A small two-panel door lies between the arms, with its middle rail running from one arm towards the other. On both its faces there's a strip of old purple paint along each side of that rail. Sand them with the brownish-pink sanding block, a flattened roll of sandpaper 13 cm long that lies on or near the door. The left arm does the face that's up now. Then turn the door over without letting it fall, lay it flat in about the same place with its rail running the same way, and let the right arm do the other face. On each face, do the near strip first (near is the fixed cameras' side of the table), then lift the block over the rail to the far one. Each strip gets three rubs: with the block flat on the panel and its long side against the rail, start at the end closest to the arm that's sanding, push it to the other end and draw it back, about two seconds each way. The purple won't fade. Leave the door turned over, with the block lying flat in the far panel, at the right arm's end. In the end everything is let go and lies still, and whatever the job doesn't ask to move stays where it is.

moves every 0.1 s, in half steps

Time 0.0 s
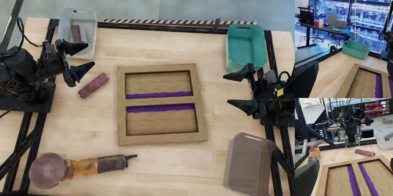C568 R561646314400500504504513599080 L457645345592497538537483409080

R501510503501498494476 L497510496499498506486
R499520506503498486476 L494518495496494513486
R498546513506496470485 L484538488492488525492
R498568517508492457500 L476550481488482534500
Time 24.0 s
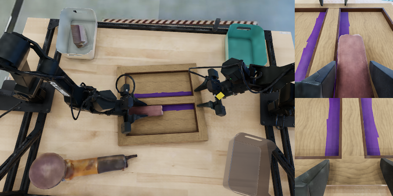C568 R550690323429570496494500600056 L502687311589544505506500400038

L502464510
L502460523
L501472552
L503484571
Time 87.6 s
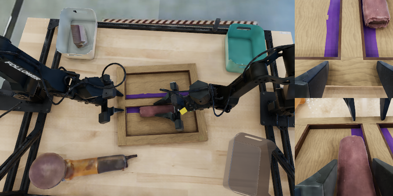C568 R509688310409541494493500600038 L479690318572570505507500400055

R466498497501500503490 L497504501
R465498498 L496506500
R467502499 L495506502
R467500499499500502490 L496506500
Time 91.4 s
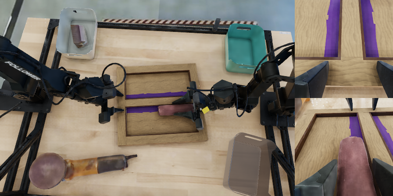C568 R527687311408538494494500600038 L479690318572570505507500400055

R498466513 L497504501
R495462524 L495506502
R491472549 L496506500
R491486569 L497504501
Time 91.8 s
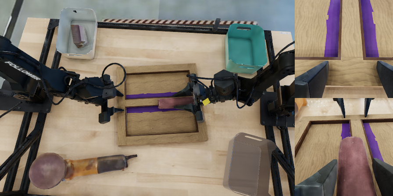C568 R527682319408539495494500600038 L479690318572570505507500400055

R490496575 L496504500
R488502570 L497504501
R491514549 L496504500
R494526530 L496504500
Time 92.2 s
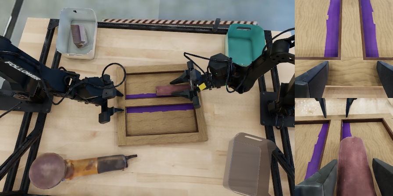C568 R525684330408539494494501600038 L479690318572570505507500400055

R496524512 L497506501
R496518504 L496504498
R498510499
L497504501
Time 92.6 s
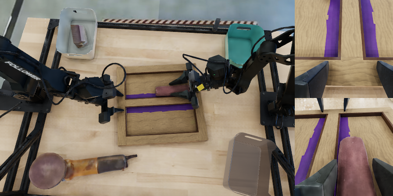C568 R525688331408538494494501600038 L479690318572570505507500400055

R497496501 L496504503
R497496501 L496504498
R497496501 L498504499
L497506501
L497504501
L496506500
L496506500
L497504501
L496506500
R499500502 L496506500
R500504500 L496504500
R501506498 L495506502
R501508498 L496504500
R500506500 L497504501
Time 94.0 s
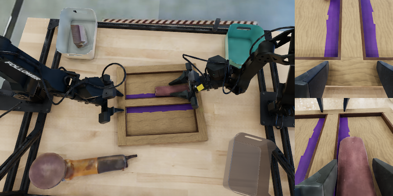C568 R525688331408538494494500600038 L479690318572570505507500400055

R500508500 L496506500
R500510500 L496504500
R500500500 L496504500
R500500500 L496506500
